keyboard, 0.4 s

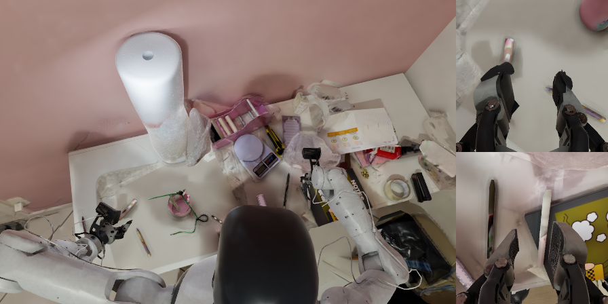R 359 1219 386, -1 96 29, 100 1 0, 35. L -373 1193 214, 40 64 66, 87 -5 -49, 41. Camera 1303, 2 92 38, 100 -2 0

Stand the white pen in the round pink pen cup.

R> d12 f39 w3 k3 e2 L> a42 f57 w9 k11 e6 j9
